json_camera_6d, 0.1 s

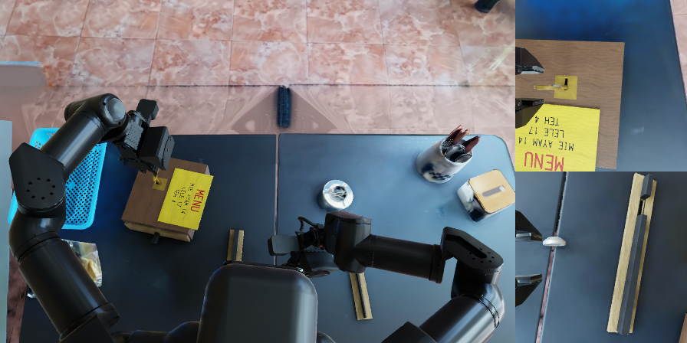R 82 257 1177, -43 41 80, -13 -91 40, 31. L -309 -6 1155, -1 41 91, 99 16 -6, 25. Camera 1257, 1 -40 -92
{"right": {"position": [0.082, 0.257, 1.177], "rotation": [-0.891, -0.066, -0.449, -0.133, -0.908, 0.398], "gripper": 0.031}, "left": {"position": [-0.309, -0.006, 1.155], "rotation": [0.169, -0.900, 0.401, 0.986, 0.158, -0.060], "gripper": 0.025}}

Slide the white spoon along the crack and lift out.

{"right": {"position": [0.077, 0.268, 1.178], "rotation": [-0.885, -0.059, -0.461, -0.148, -0.905, 0.399], "gripper": 0.032}, "left": {"position": [-0.307, -0.006, 1.155], "rotation": [0.174, -0.900, 0.401, 0.985, 0.162, -0.063], "gripper": 0.025}}
